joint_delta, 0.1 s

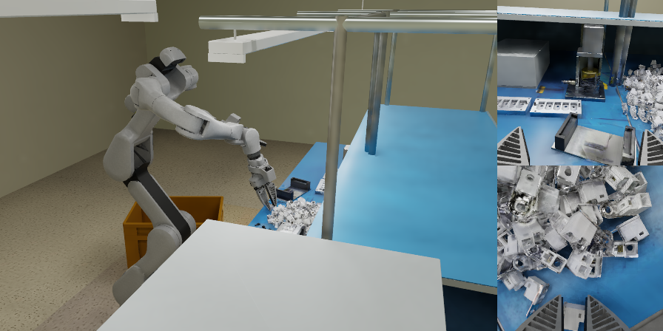R joints 32 -36 -111 -117 166 36 -56, 482 -9 32, 27 14 -95, -58 -77 -28, 22. L joints 127 -15 -6 -163 2 16 -17, 337 260 199, 93 0 -36, 1 -100 2, 119. Camera 993 -1658 848, -33 88 -34, 94 35 0

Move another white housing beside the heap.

R496503498505498499503489
